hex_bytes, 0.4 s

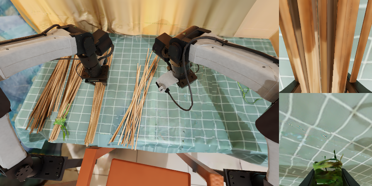R 163 485 291, 30 94 17, -46 -2 89, 29. L -194 510 298, -3 100 -5, 100 3 -1, 41. Camera 564, -3 90 43, 100 4 0

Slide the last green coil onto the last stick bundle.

A62607700877B68BC3FFF7E37AC6B6800805492FFF
